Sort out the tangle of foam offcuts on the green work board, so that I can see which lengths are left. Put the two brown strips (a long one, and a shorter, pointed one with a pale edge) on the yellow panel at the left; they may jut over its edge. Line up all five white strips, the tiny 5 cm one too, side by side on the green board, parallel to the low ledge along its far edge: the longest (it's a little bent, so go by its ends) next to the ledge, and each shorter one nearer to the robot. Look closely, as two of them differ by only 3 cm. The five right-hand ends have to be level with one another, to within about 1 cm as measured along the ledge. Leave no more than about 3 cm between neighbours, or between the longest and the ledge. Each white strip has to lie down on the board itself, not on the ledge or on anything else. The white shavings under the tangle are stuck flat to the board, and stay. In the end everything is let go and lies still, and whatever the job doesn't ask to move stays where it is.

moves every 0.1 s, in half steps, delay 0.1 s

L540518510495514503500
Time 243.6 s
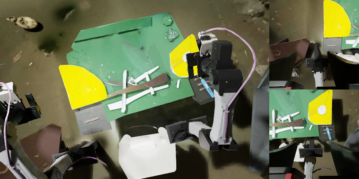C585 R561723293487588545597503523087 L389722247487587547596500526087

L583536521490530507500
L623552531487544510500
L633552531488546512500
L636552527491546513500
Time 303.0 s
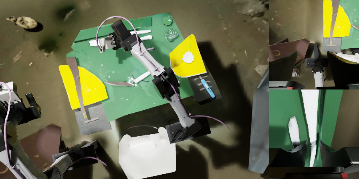C585 R476795348459585533475454585034 L389722248487587547597500526086

hold
hold
R499472503503500501500
R498446505507500506500
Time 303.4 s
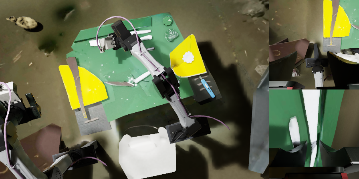C585 R476796348460586533474455586034 L389722248487587547597500526086

R493414510513500509500
R490382511517500514500
R513384470511496504500
R535390429504492494500
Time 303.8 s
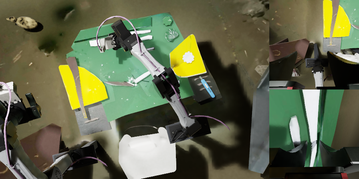C585 R476794348460585533474455585034 L389722248487587547597500526086

R559410385494486483500
R569432364489482476500
R572450350485480472508
R565456346485478472508
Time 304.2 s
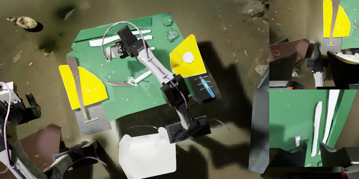C585 R490785326469593520464470588037 L389722248487587547597500526086

R564458353486478474508
R564462362488478475500
R559478385486480480500
R554496402483480483500
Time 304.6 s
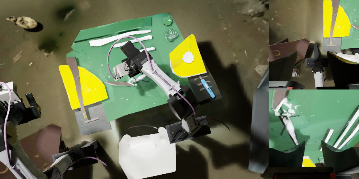C585 R500784305482598505453487587045 L389722248487587547597500526086

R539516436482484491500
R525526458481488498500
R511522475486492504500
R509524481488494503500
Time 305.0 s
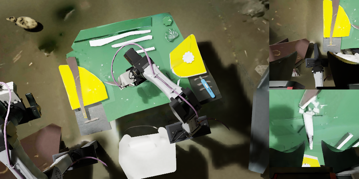C585 R506788295488599493446499584045 L389722248487587547597500526086

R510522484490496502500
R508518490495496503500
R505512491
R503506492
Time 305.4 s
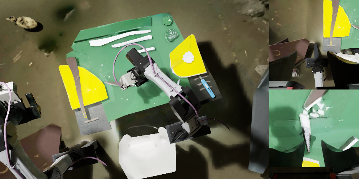C585 R507791294486598489445502583045 L389722248487587547597500526086

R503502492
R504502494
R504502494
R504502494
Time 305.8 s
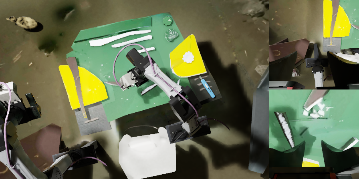C585 R507791294486598489445502583045 L389722248487587547597500526086

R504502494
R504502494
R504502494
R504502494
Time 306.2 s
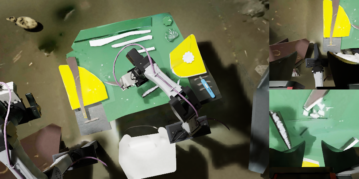C585 R507791294486598489444502583045 L389722248487587547597500526086

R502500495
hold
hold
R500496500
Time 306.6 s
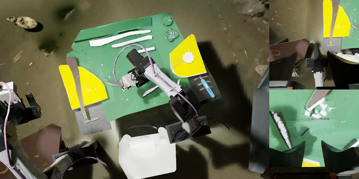C585 R508792293487598488444503583045 L389722248487587547597500526086

hold
R500496500
R498496501
R498494501
R500494500
R498494501
R498494501
R498494501
R498494501
R498494501
R498494501
R504458489506500499500
R510420478513500499500
R522412448520502500500
R531424424526502499500
R536478417515502495500
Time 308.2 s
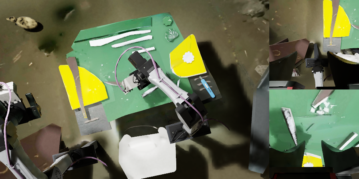C585 R511782288486599492444498583045 L389722248487587547597500526086

R537520432505504496500
R533546458495506494500
R525546473491504495500
R511534486491502500500
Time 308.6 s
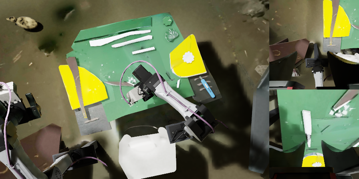C585 R516785277487599494443498582045 L389722248487587547597500526086

R509532485489502501500
R508526488491502500500
R507526492491500500500
R505520496493500499500
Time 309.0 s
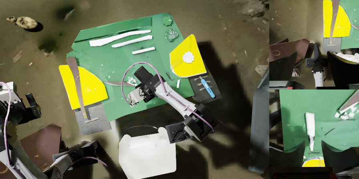C585 R517789275486599491444500583045 L389722248487587547597500526086

R505516496
R503512497
R503510497
R504510498
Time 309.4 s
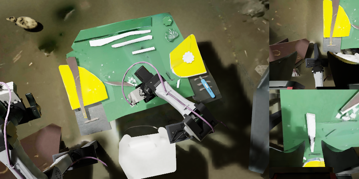C585 R517790275485598489444501583045 L389722248487587547597500526086

R504510498
R504510498
R504510498
R504510498
R504508498
R502506499
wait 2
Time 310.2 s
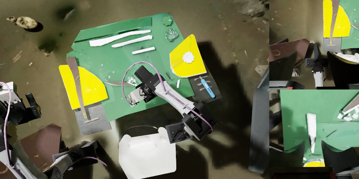C585 R518791275486598488444502583045 L389722248487587547597500526086

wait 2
R501506497
R501510493
R500514491
R500514491
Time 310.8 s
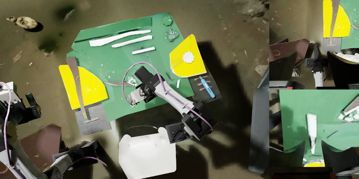C585 R518792274486598488444502583045 L389722248487587547597500526086

R498514490
R499512487
R498514490
R497514493
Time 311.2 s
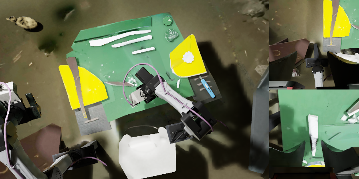C585 R518794274486598488444502583045 L389722248487587547597500526086

R497514495
R497516493
R497516493
R497516493
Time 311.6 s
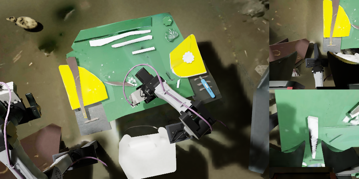C585 R518797274486598488444502583045 L389722248487587547597500526086

R497514493
R500500500
R500500500500500500500
hold
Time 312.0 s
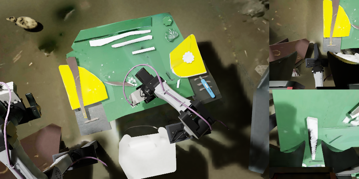C585 R518798274485598489444501583045 L389722248487587547597500526086

hold
R498504496
R498506496
R498506496500500500495
R498506496500500500495
R500506496499500498492
R502506495499498498492
R502506495499498498492
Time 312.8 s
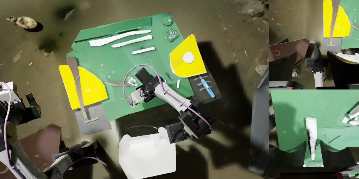C585 R518798274485598489444500583037 L389722248487587547597500526086

R502506495499498498492
R502506495499498498492
R502506495499500498492
R502506495499498498492
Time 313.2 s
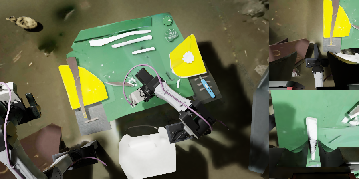C585 R518798274484598490444500583024 L389722248487587547597500526086

R502506495499498498492
R502506495497498497492
R502506495497500497492
R500506496499498498495
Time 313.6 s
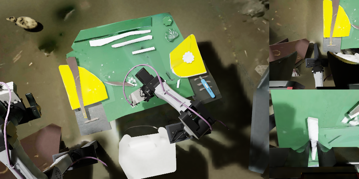C585 R518798274484598490444500583019 L389722248487587547597500526086

R500506496499498498495
R502506495497500497506
R502506495
R502506495
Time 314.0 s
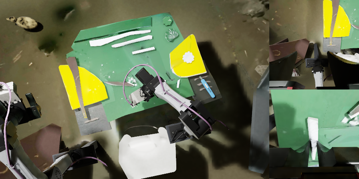C585 R518798274484598490444500583019 L389722248487587547597500526086

R500506496
R500506496
R502506495
R502506495
R502506495
R500468496
R500432496
R476404544508506503500
R446386598520514510500
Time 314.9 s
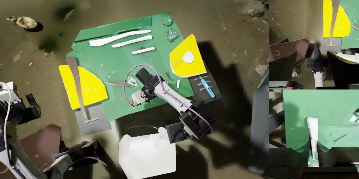C585 R519793273489598485445507583019 L389722248487587547597500526086

R434414643525520511500
R439460658522526505500
R450494662519528498500
R453498661519530498500
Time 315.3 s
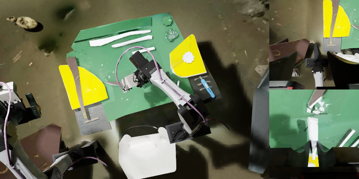C585 R508784294481598496452494587019 L389722248487587547597500526086

R450488662522530501500
R452486659521530502500
R461492639518528501500
R468500625516526501500
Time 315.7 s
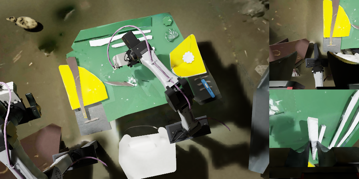C585 R498785320480598507463486592019 L389722248487587547597500526086

R485514591509522500500
R498524563503518501500
R511526534498514501500
R513524518496510502500
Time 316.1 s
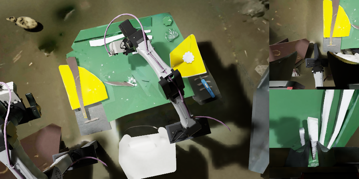C585 R495790333480597510471484594019 L389722248487587547597500526086

R508516512497506503500
R503514507
R502514504496504502500
R505516497
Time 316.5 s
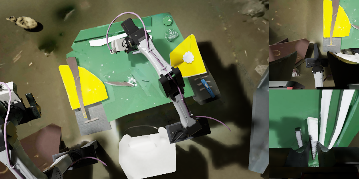C585 R497793336479597510473485595019 L389722248487587547597500526086

R504512498
R504508500
R504506500
R504506500
R504506500
R504506498
R502506499
R502506499
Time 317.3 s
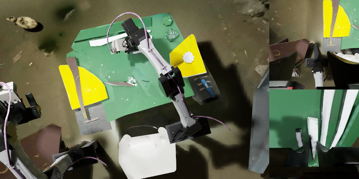C585 R497795335479597508474486595019 L389722248487587547597500526086

R503504501
R503504501
R503504501
R503504501
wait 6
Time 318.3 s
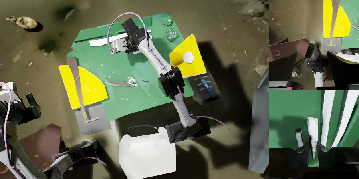C585 R497795335479597508475487596019 L389722248487587547597500526086

hold
hold
R500506500497500499500
R501512497
R500512500
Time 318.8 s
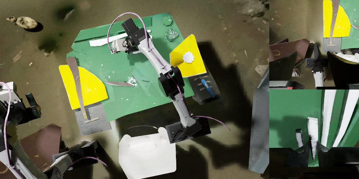C585 R498797335480598507475488596019 L389722248487587547597500526086

R500506500497502499500
hold
hold
R500502500500500500514
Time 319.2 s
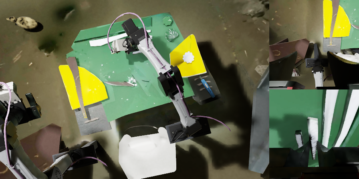C585 R498798335480598507476488596019 L389722248487587547597500526086

R499502498500498500510
R501502497500498500505
R501504493
R501504493
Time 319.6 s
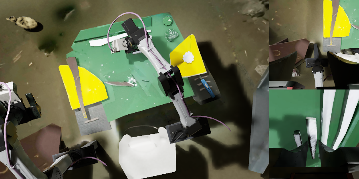C585 R497797336480598508476487596029 L389722248487587547597500526086

R501504493
R501504493
R499478498503498501500
R496454502506498504500
R494422505513498509500
R490388511519498513500
R522388485513528509500
R554396460505556506500
R587414435497584503500
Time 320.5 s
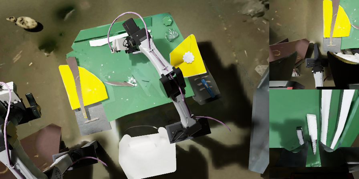C585 R500790332479597510485487598029 L389722248487587547597500526086

R606432429496600500500
R613442426496610500500
R612444424499614498500
R612444424502616499504
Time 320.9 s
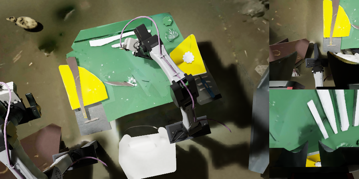C585 R515787319486598510528494596029 L389722248487587547597500526086

R611444425506618499500
R610448427510618498505
R609452425513618499500
R607460426516614497500
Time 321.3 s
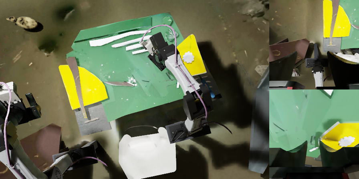C585 R534783305495599512576496565034 L389722248487587547597500526086

R605466427519612498500
R588486437513602499500
R574502446507592501500
R547520463502566504500
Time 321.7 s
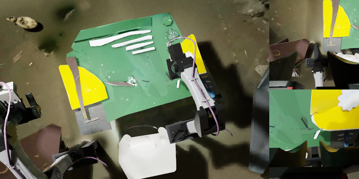C585 R550781291503599513599495515034 L389722248487587547597500526086

R526526475498544505500
R511520486500522504500
R506516489499510507500
R502512490498504505500
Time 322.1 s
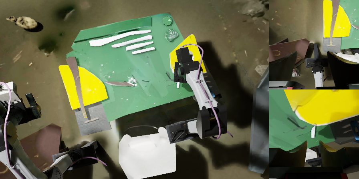C585 R555787286504600508600497491034 L389722248487587547597500526086

R501510493
R501504497
hold
hold
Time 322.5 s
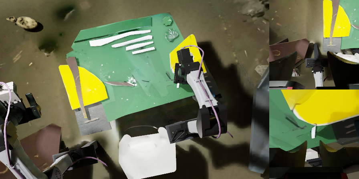C585 R554789285502600506600498490034 L389722248487587547597500526086

R503498501
R503498501
R503496501
R503496501
R503496503
R503496503
R503496503
R503496501
R503496501
R503496501
R503496501
R503496501
R503496501
R502494504
R501494502
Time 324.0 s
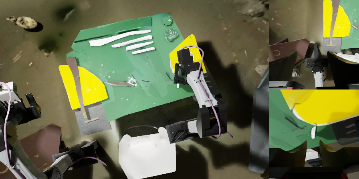C585 R555789285502600506600499490034 L389722248487587547597500526086

R501494502
R501494502
R501494502
R501494502
R501494502
R501494502
R501496502
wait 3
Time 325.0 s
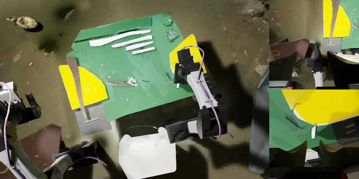C585 R554789285502600507600499490034 L389722248487587547597500526086

R502506499
R502512499500502500500
R502512499
R502514499
R501516497
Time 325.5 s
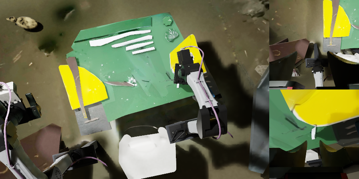C585 R554790285502600508600499490034 L389722248487587547597500526086

R503518497497504499500
R502520495
R501522497
R503522497
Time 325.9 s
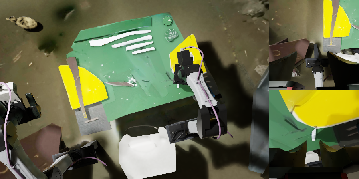C585 R554792285501600509599500490034 L389722248487587547597500526086

R502524495495502498500
R502528495493502499500
R503528492493502499500
R503528492493502499500
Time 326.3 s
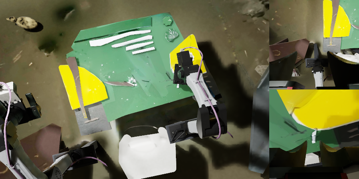C585 R554794285501599510599500489034 L389722248487587547597500526086

R503528492493502499500
R502530495493502499500
R503530492493502499500
R503530492493502499500
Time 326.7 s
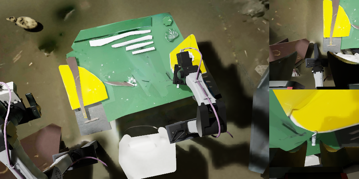C585 R554796285501599511599500489034 L389722248487587547597500526086

R503530492493502499500
R503530492493502499500
R503530492492502497500
R500500500500500500500
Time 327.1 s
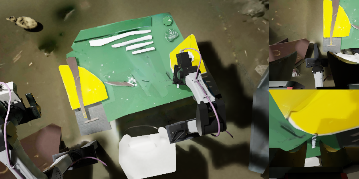C585 R554798286501599511599500489034 L389722248487587547597500526086

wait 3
R500504500
R500508500
R500508500500500500495
R500508500500500500495
R499508498498500501492
R498508496498500501492
R498508496498500501492
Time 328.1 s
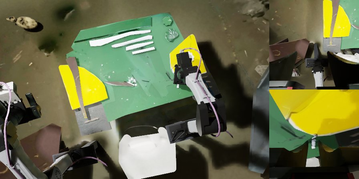C585 R555798286502599512599500489026 L389722248487587547597500526086

R497508495496500502492
R497508495496500502492
R497508495496500502492
R497508495496500502493
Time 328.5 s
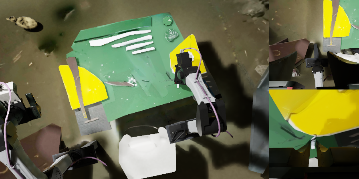C585 R555798286502599513599499489015 L389722248487587547597500526086

R497508493496500502495
R497508493495500503495
R497508493495500503495
R497508493496500502495
